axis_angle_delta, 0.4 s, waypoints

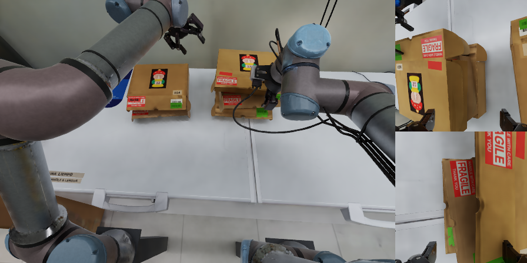R 551 -214 225, 35 -2 -93, 93 -7 35, 88. L 721 61 294, -4 -58 -81, 6 81 -58, 88. Camera 75 2 750, 50 5 -87, 6 -100 -2

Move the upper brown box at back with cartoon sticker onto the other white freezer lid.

right position: -0.1 0.0 -2.4; rotation: -0.15 0.99 0.01 0.7
left position: 0.0 0.0 0.0; rotation: -0.49 0.84 -0.24 0.1
